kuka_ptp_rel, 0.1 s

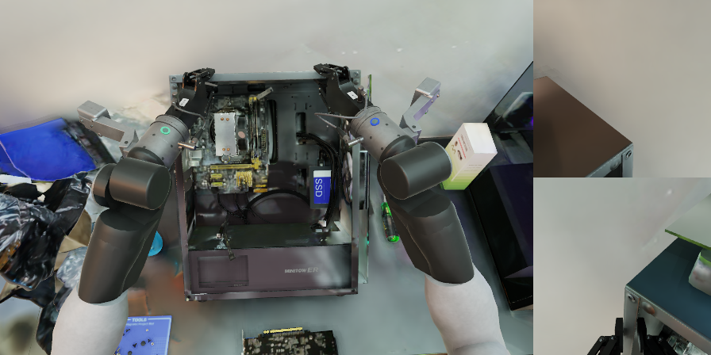R joints 36 19 -17 -106 121 -8 -53, 616 -95 410, 91 39 -17, -18 0 -98, 14. L joints -39 20 20 -106 -124 -11 51, 618 102 412, 91 -38 -16, 18 0 98, 12. Camera 138 32 878, 50 -3 -86, -6 -100 0

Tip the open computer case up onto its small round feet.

R: PTP_REL {A1 -0.51, A2 0.75, A3 -0.14, A4 -0.72, A5 0.42, A6 0.08, A7 1.44}
R: GRIP(0.0)
L: PTP_REL {A1 0.51, A2 0.29, A3 -0.08, A4 -0.75, A5 0.19, A6 0.15, A7 -0.95}
L: GRIP(0.0)
